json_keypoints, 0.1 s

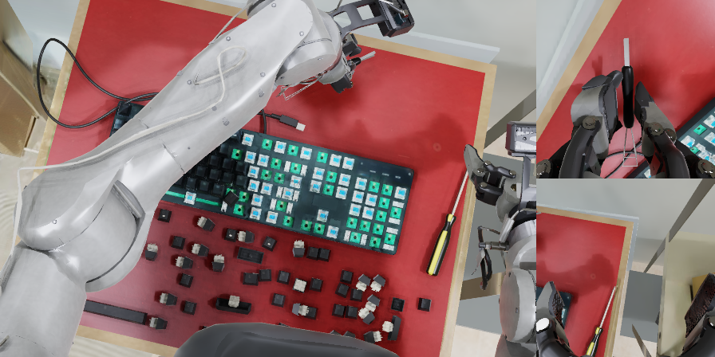R 464 -249 155, 82 12 -57, 15 -99 1, 121. L 557 -19 59, 19 -29 -94, -82 -57 1, 10. Camera 194 16 1222, 16 3 -99, 19 -98 0
{"right": {"points": [365.7, -263.4, 223.1, 452.9, -179.5, 154.6, 474.2, -318.5, 155.7]}, "left": {"points": [533.8, 16.1, 171.2, 544.3, -27.8, 59.0, 569.2, -10.7, 58.7]}}

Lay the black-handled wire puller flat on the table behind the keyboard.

{"left": {"points": [537.8, 8.9, 145.6, 552.4, -31.3, 33.0, 569.0, -20.1, 33.0]}}
